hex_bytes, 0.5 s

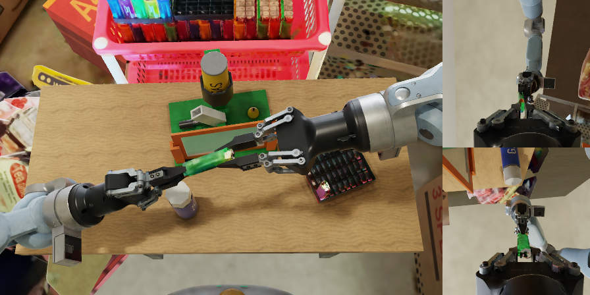R -21 555 185, -96 23 -14, 11 -13 -98, 21. L -79 582 174, 89 -43 16, 44 89 -7, 9. Camera 1364, -4 94 34, 100 4 0

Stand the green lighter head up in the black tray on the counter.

8107FF8067FC7FF7F5FFF7FE8027F8800800800AAD
